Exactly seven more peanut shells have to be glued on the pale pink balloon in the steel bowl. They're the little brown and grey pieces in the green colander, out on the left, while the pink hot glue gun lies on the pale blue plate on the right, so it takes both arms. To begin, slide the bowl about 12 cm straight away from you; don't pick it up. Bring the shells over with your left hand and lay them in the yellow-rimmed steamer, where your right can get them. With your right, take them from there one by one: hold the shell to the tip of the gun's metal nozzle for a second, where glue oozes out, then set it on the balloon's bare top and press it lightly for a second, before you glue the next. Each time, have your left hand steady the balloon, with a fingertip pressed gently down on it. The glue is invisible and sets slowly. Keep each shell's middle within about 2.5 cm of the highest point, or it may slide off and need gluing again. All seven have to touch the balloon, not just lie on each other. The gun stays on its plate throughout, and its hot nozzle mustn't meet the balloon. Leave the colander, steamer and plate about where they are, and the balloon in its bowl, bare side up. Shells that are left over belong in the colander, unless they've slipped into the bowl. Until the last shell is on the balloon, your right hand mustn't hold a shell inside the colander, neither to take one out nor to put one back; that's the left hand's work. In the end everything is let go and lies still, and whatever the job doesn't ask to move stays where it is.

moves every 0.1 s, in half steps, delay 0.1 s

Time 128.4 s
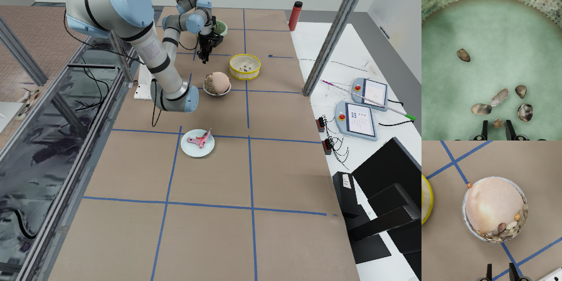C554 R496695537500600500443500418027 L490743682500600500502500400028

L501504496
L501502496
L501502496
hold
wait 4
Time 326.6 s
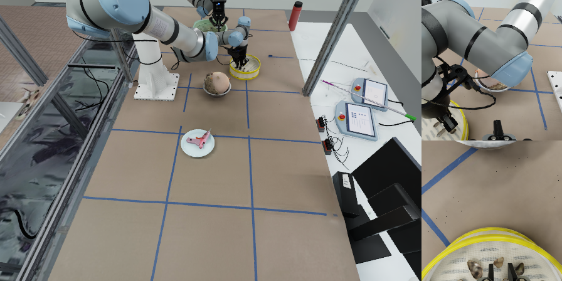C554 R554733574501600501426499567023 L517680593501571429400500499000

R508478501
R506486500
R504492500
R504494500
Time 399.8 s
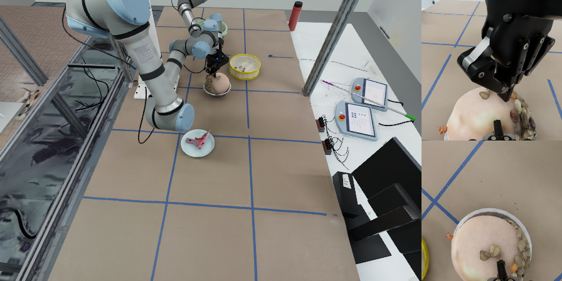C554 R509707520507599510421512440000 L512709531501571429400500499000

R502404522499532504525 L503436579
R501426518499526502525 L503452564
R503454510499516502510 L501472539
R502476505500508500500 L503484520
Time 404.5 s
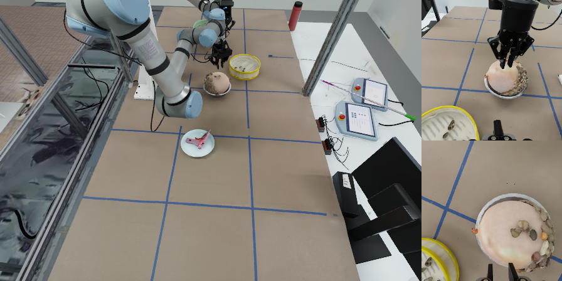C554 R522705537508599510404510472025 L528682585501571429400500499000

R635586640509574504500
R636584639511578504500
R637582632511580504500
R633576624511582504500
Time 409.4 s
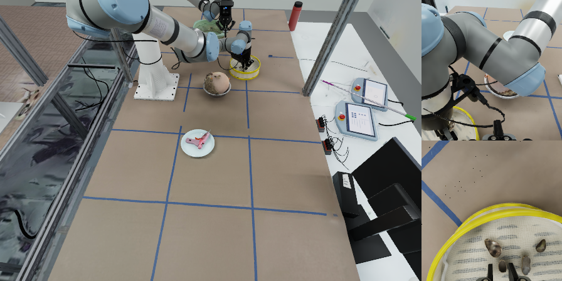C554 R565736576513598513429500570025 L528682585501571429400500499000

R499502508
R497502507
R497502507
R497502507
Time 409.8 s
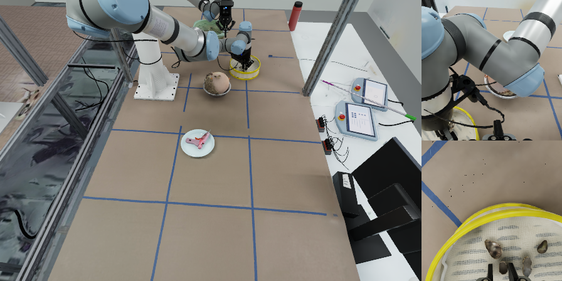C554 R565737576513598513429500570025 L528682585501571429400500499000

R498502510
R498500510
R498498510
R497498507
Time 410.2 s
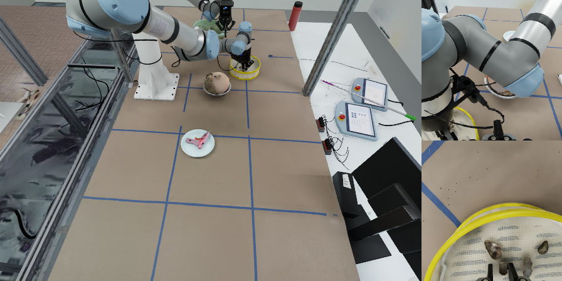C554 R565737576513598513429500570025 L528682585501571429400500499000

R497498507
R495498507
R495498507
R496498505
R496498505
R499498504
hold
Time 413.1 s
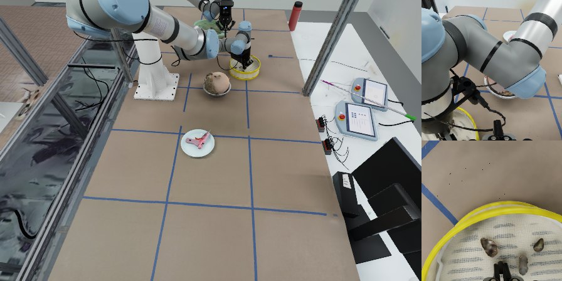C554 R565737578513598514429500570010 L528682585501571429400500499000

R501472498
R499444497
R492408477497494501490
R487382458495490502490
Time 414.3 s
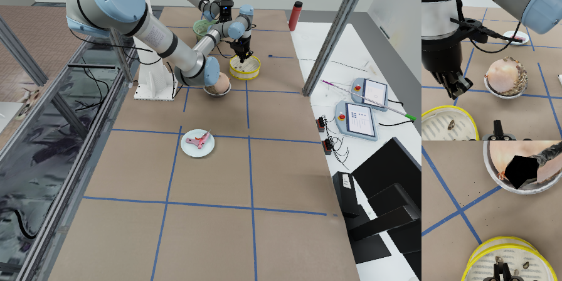C554 R555708555504600506416501555010 L528682585501571429400500499000

R457422397488476508490
R472446431491484505490
R486468460495492502490
R496482479
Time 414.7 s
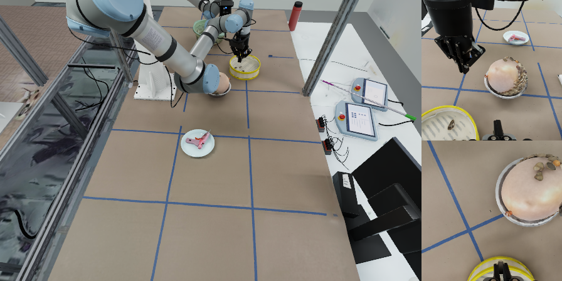C554 R549699543500600500411500546010 L528682585501571429400500499000

R500490489
R502494494
R503496497
hold
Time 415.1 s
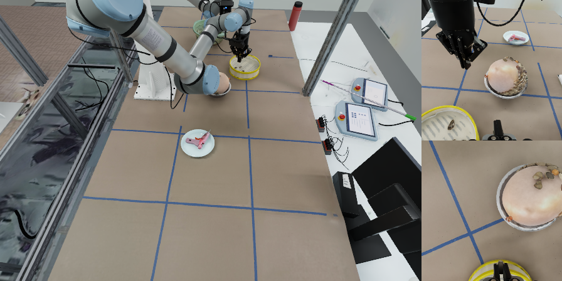C554 R548697541500600500410500545010 L528682585501571429400500499000

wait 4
R499510493
R493530469
R486560432
R473594384
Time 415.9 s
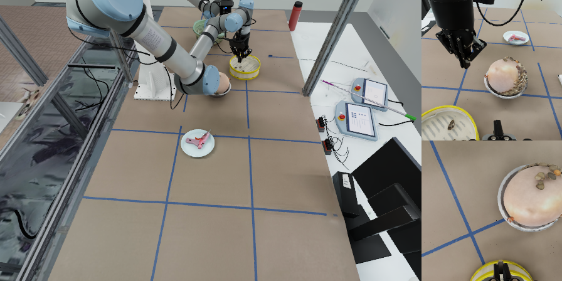C554 R549699538500600500411500545010 L528682585501571429400500499000

R458622337
R439640292
R446612328
R428614303
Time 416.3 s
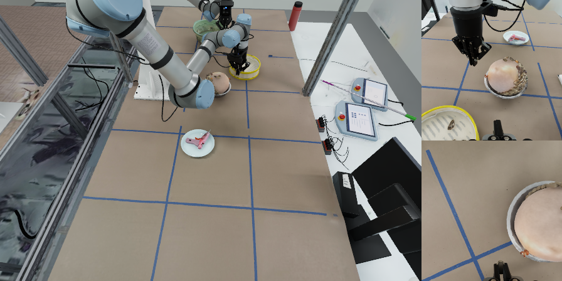C554 R544713518500600500411501545010 L528682585501571429400500499000

R412608279
R423584321
R405580296
R390568279
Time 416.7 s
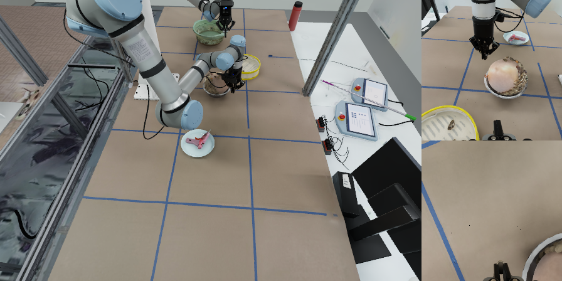C554 R536725495500600500411501545010 L528682585501571429400500499000

R407550323
R393540309
R385524308
R378512305
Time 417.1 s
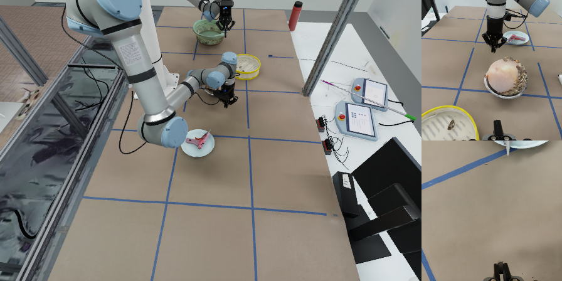C554 R524731471500600500411501545010 L528682585501571429400500499000

R378500315
R392492345
R415488384
R443490428
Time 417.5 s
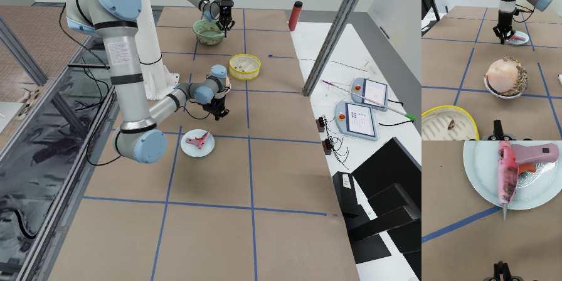C554 R512732452500600500411501545010 L528682585501571429400500499000

R464494460
R480496481
R490498494
R494498498
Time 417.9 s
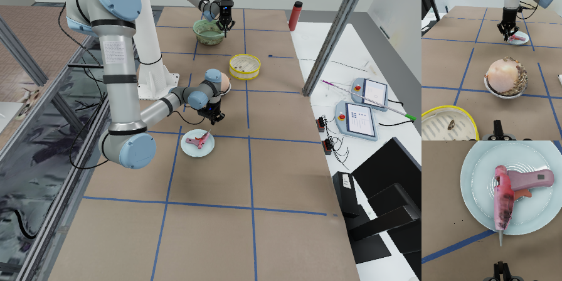C554 R507731445500600500411501545010 L528682585501571429400500499000

R496500500
R495500502
R497500503
hold
hold
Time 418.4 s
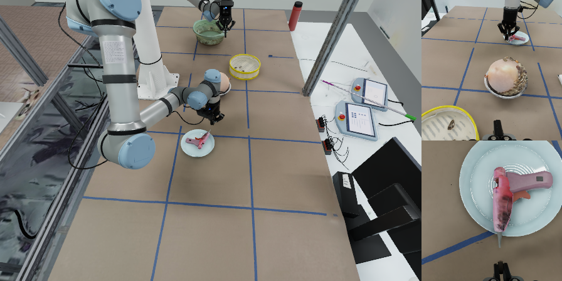C554 R506731444500600500411500545010 L528682585501571429400500499000

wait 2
L499518470496500499500
L492556391488502497500
L471602288474502496500
L469594302475502497500
L435614237466502499500
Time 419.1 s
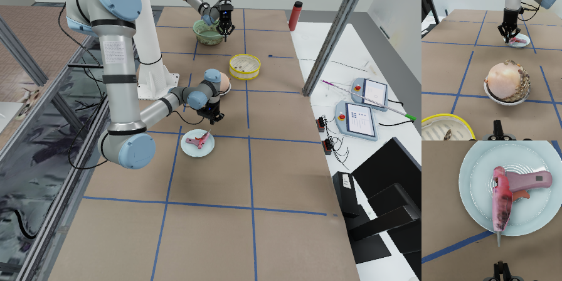C554 R506731445500600500410500545010 L527690571501567425400502499000

L441584298474500500500
L415586270469500503500
L413568297473498504500
L428550346479498504500
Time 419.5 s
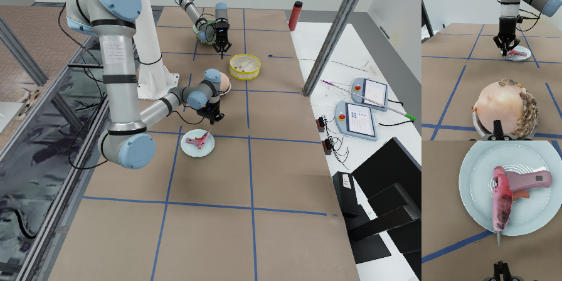C554 R506731445500600500410500545010 L520699547501558419400502500000

L448532397486498503500
L468516444490500503500
L483508472
L491504486
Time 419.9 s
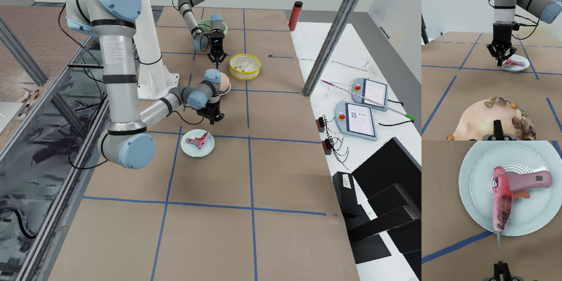C554 R506731445500600500410500545010 L514704533501552415400500499000

L494502493
L497502497
hold
hold
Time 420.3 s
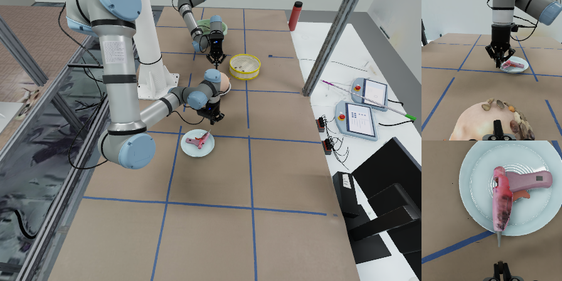C554 R506731445500600500411500545010 L513704531501551414400500499000

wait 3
R498504495 L501504503
R495508491 L501508503
R494510489 L501510503
R493514486 L501514503
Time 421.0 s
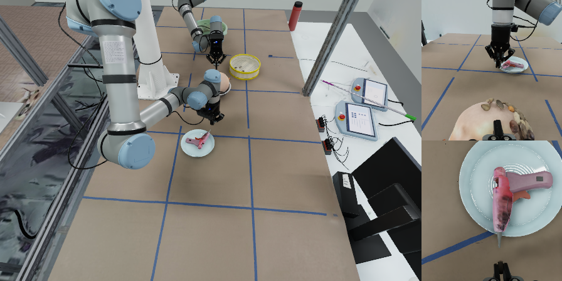C554 R506731444500600500411500545010 L513705531501551414400500499000

R494512489 L500512500
R493512491 L500512500
R495512491 L499510497
R495512491 L499508497
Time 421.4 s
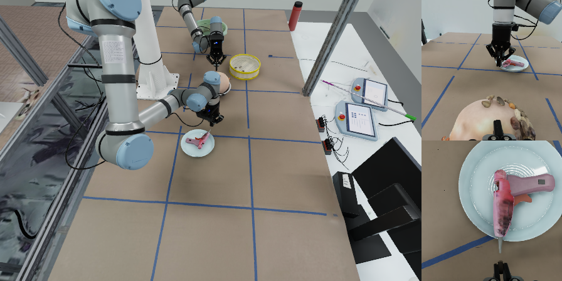C554 R505732443500600500411500545010 L513706532501551414400500499000

R494512493 L499508497
R494512493 L499508497
R494510493 L500508500
R494510493 L500508500
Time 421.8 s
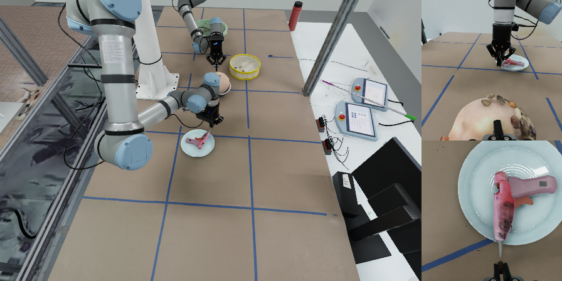C554 R505734442500600500411500545010 L513707531501551414400500499000

R495508496 L500506500
R495508496 L501506498
R497508497 L499506497
R496510499 L499506497
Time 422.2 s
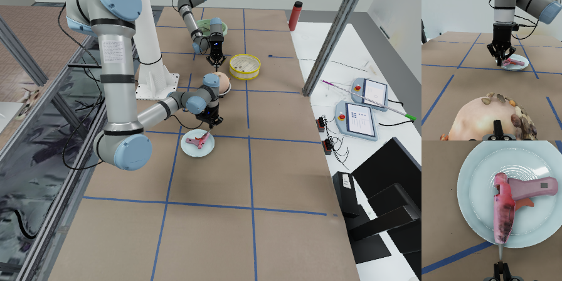C554 R505734441500600500411500545010 L513708532501551414400500499000

R496510499 L499508497
R496510499 L498506499
R498508499 L500508500
R498508499 L500508500
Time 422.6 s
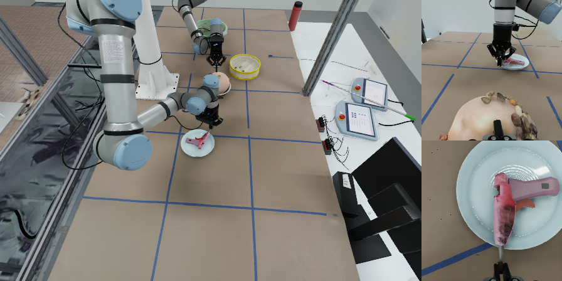C554 R504735441500600500411500545010 L513709532501551414400500499000

R498510499 L500508500
R497510501 L499508497
R497508501 L499506497
R497506501 L499506497
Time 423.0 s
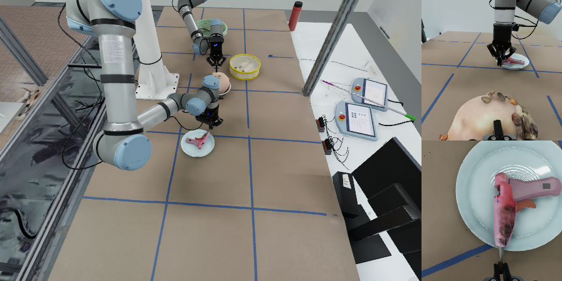C554 R504736440500600500411500545010 L513710532501551414400500499000

R497504501 L499504497
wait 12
R504476521502496501490
R505450541502494501490
R513426581504486500490
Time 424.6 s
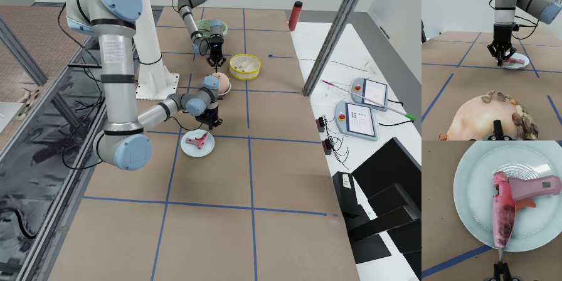C554 R504736441500600499410500544010 L513710531501551414400500499000

R518406617505482498490
R521398642505478498490
R516418616505482498490
R515418624505480498490
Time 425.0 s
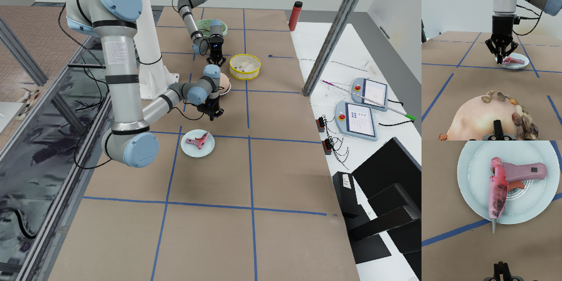C554 R506727452500600501408500539010 L513710531501551414400500499000

R514416631505478498490
R517408645505476498490
R515426618503480497490
R514420626505480498490
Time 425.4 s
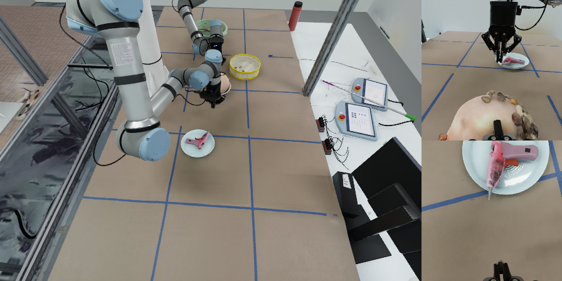C554 R508717467501600503405500531010 L513710531501551414400500499000

R516416631505480498490
R517408647506478496490
R513424619505482498490
R514420626505480498490
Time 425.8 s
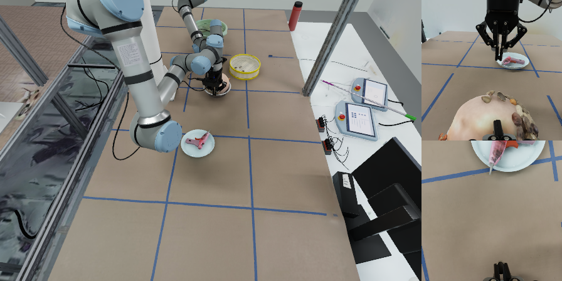C554 R510708483501600505403500523010 L513710531501551414400500499000

R514416631505478498490
R517408645505476498490
R518402658505474498490
R515422624505480498490
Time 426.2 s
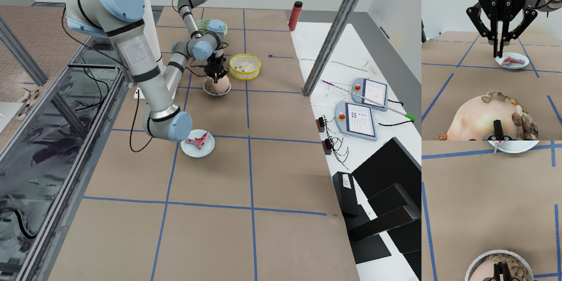C554 R512698498502600507401501514010 L513710531501551414400500499000

R513420628505480498490
R513418630505480498490
R515412640505478498490
R511428612503482497490
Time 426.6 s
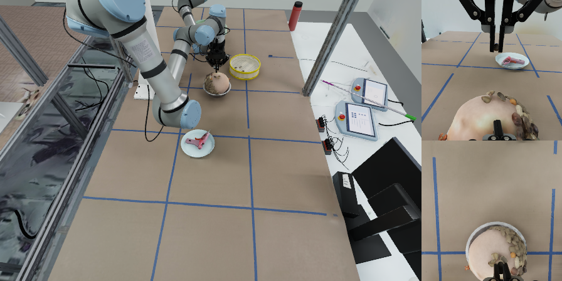C554 R514688514502600509400501506010 L513710531501551414400500499000

R509448581503486499490
R504470549503492499490
R502484527
R501492513
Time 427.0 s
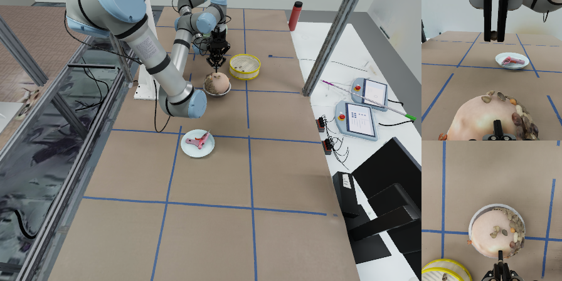C554 R515682525502599510400502499010 L513710531501551414400500499000

R499494508
R498496506
hold
hold
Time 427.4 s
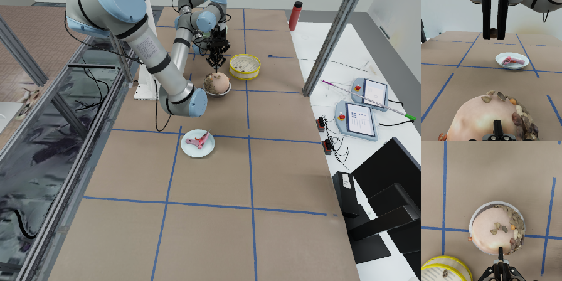C554 R515681526502599510400502499010 L513710531501551414400500499000

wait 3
R501512498
R501524496
R500538496
R500546494
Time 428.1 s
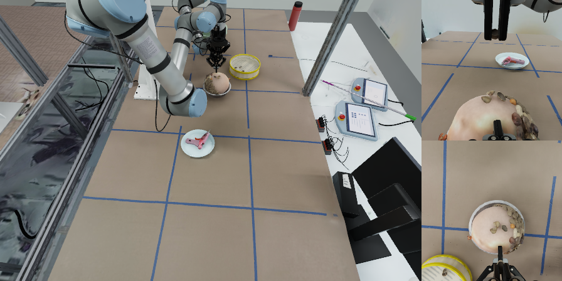C554 R515682526502599511400502499010 L513710531501551414400500499000

R500552494
R500544494
R500544494
R500544494
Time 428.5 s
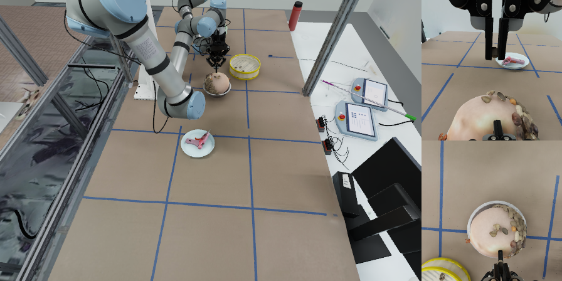C554 R514687526502599511400502499010 L513710531501551414400500499000

R500548494
R500550496
R500552496
R500552496
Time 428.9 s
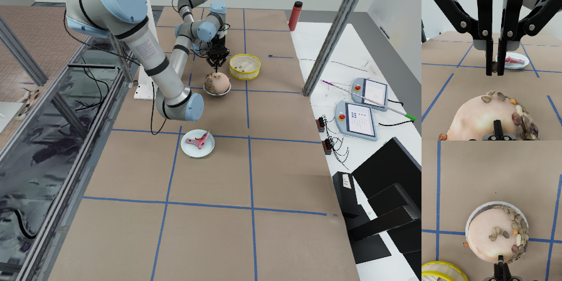C554 R514692525502599511400502499010 L513710531501551414400500499000

R500552494
R500554494498498499490
R500554494
R500552494
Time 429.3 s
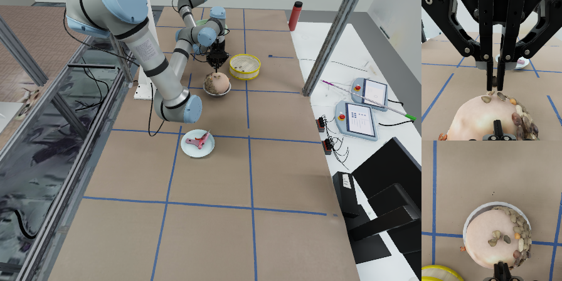C554 R514698525502599511400502498010 L513710531501551414400500499000

R500548494
R500546494
R502542494
R501538496
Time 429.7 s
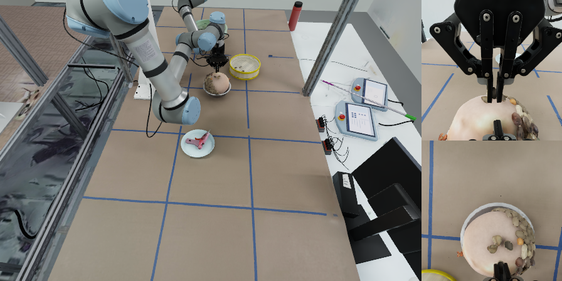C554 R514703525502599511400502498010 L513710531501551414400500499000

R501534496
R501528498
R501524498
R501520498
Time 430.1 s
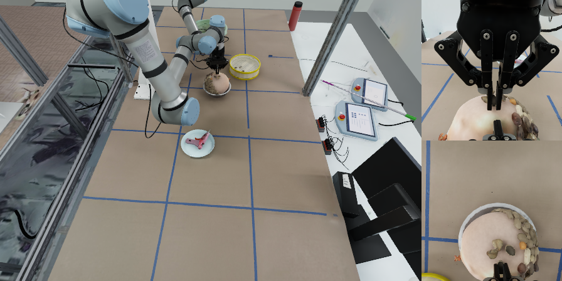C554 R514707525502599511400502498010 L513710531501551414400500499000

R501516498
R501512496
R501510496
R501508496
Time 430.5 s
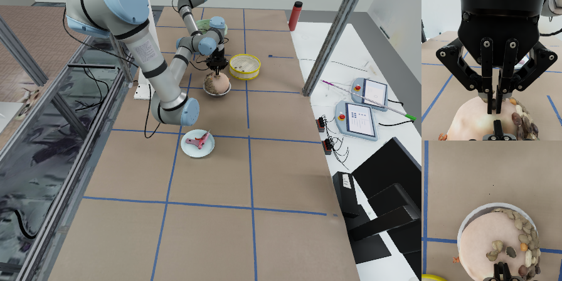C554 R514708525502599511400502498010 L513710531501551414400500499000

R501506496
R501504498500500500514
R501502498500500500507
R501500498500500500507
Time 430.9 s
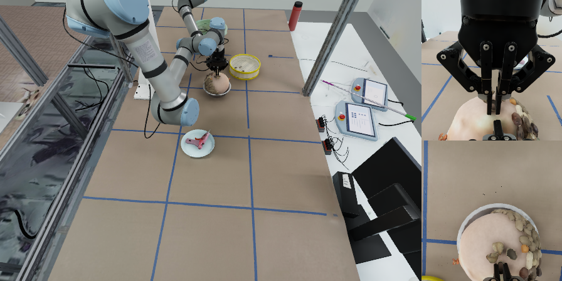C554 R514709525502599510400502498010 L513710531501551414400500499000

R500500500500500500507
hold
hold
hold
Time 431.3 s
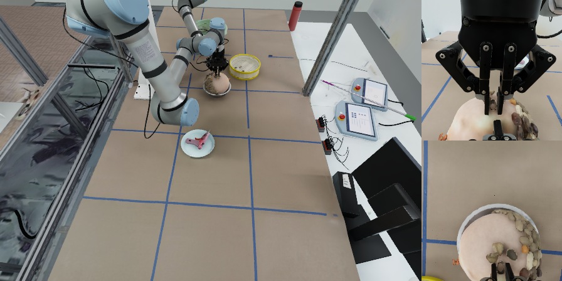C554 R514709525502599510400502498016 L513710531501551414400500499000

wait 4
R500494500
R500490500
R500486500
R500484500
R502482501
R502482501
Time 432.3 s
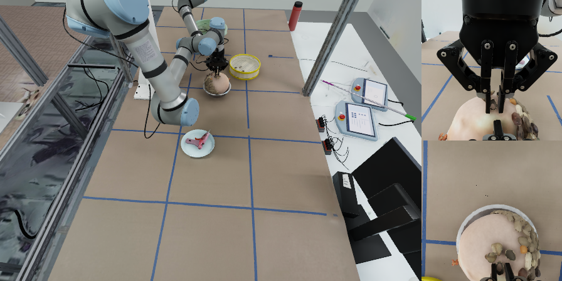C554 R514708524502599510400502498016 L513710531501551414400500499000

R502484501
R502486501
R504490501
R504492501500500500483
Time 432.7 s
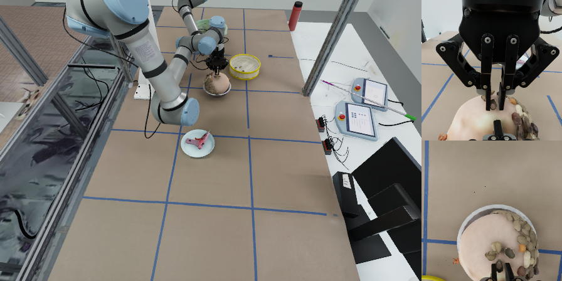C554 R514707524502599510400502498016 L513710531501551414400500499000

R504494501500500500483
R504494501500500500483
R502496501
hold
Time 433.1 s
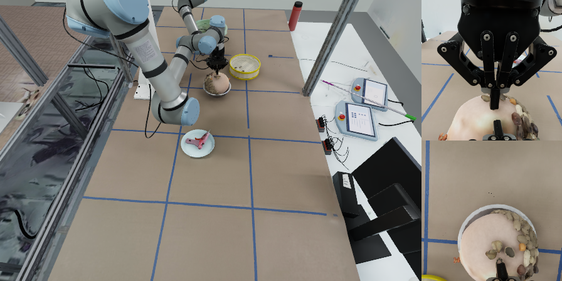C554 R514706524502599510400502498002 L513710531501551414400500499000

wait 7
R500502500
R500506500
R500508500
R500510500
R501512498
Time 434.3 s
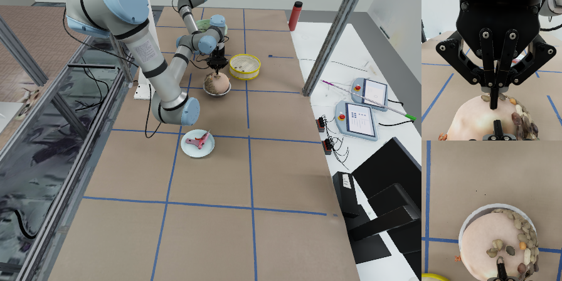C554 R514706525502599510400502498000 L513710531501551414400500499000

R500512500 L500502500
R498512499
R498512499 L500504500
R498512499 L500504500
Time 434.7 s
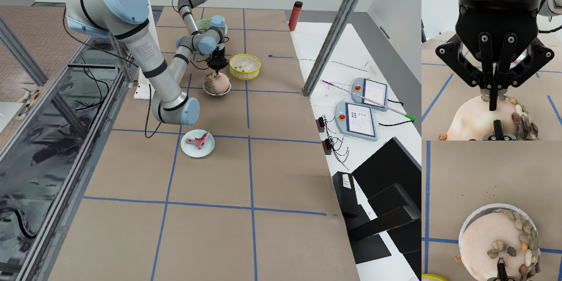C554 R514707525502599510400502498000 L513710531501551414400500499000

R498512499
R498512499
R498512499
R498510499
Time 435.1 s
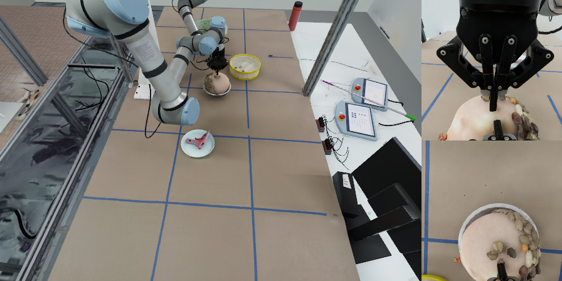C554 R515708525502599510400502498000 L513711531501551414400500499000

R498510499
R498508499
R498508499
R498506499
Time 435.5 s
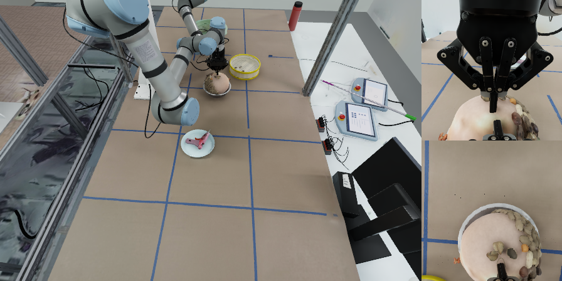C554 R514708525502599510400502498000 L513711531501551414400500499000

R498504499
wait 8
R499484497 L500484500
R498468495 L499468502
R497430507497516501526 L499444540
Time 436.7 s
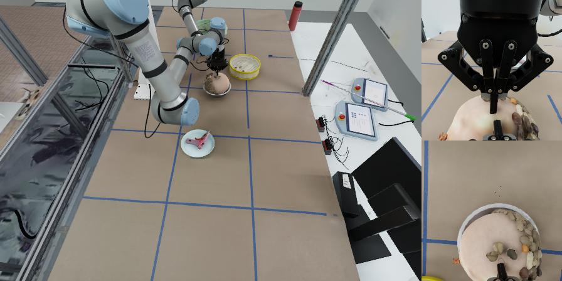C554 R514709525502599510400502498000 L513710531501551414400500499000

R500392522495532502526 L500422582
R504400523495530502526 L502434581
R503422519496524500526 L502450565
R504450512497514501512 L501470541
